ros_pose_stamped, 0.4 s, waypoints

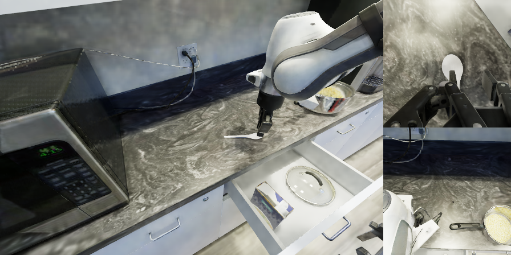R 596 75 61, 3 1 -100, -71 70 -1, 39. Camera 327 460 464, 69 -29 -66, -46 -88 -9
pose: {position: {x: 0.5958, y: 0.0754, z: 0.0611}, orientation: {x: -0.386, y: 0.923, z: 0.001, w: 0.015}}
gripper: {position: 0.0388}

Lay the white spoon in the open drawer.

pose: {position: {x: 0.6409, y: 0.1074, z: 0.0639}, orientation: {x: -0.470, y: 0.883, z: -0.002, w: 0.000}}
gripper: {position: 0.0395}
